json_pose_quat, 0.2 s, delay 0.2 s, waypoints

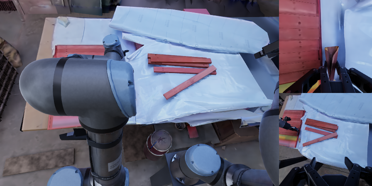R 309 -540 439, 31 23 -92, 15 -97 -19, 88. L 518 -24 65, 0 -23 -97, 0 -97 23, 29. Camera -74 85 870, 52 -19 -83, -18 -98 11
{"right": {"position": [0.309, -0.540, 0.439], "rotation": [0.109, -0.978, -0.060, -0.167], "gripper": 0.088}, "left": {"position": [0.518, -0.024, 0.065], "rotation": [0.115, 0.993, -0.002, -0.002], "gripper": 0.029}}

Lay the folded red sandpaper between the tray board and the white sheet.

{"right": {"rotation": [0.112, -0.978, -0.060, -0.166]}, "left": {"position": [0.517, -0.024, 0.062], "rotation": [0.112, 0.994, -0.002, -0.001], "gripper": 0.000}}
